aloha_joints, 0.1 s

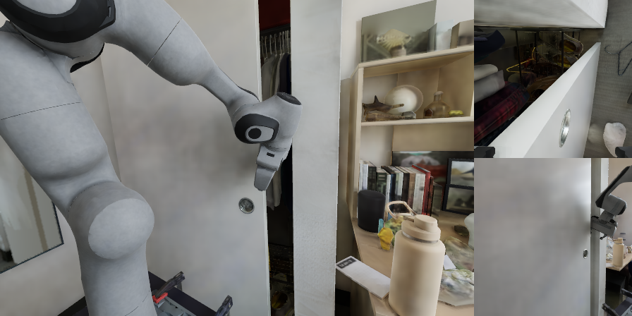R joints -10 -17 -17 -145 33 129 75, 426 -147 308, 31 40 -86, -92 -11 -39, 78. Camera -158 -408 490, 83 53 -17, 52 -85 -6
[-0.179, -0.293, -0.302, -2.522, 0.582, 2.260, 1.315, 1.00]

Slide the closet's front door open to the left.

[-0.171, -0.331, -0.275, -2.558, 0.585, 2.278, 1.342, 1.00]
